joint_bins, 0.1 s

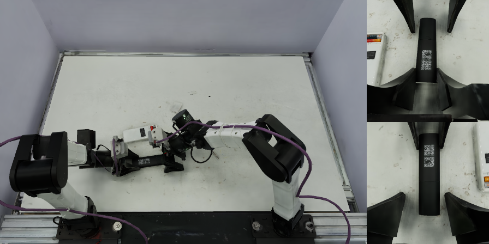R joints 47 113 63 -4 -38 -37, 229 76 23, -15 76 -64, 99 15 -5, 74. L joints 5 95 23 -3 71 72, 221 177 18, 17 -93 -31, -98 -18 1, 40. Camera -164 12 939, 51 0 -86, -1 -100 0

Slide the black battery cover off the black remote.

128 128 128 128 128 128 209 128 128 128 126 128 128 0
